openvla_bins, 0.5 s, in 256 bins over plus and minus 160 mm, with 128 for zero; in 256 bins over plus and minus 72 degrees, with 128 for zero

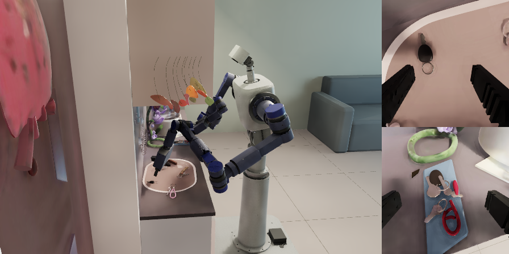R -16 41 2207, -79 52 33, 17 -35 92, 75. L -172 230 1738, -34 84 42, 25 -35 90, 50. Camera 871, 0 -94 -34

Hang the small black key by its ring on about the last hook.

128 128 128 128 128 128 236 118 140 117 128 114 126 154
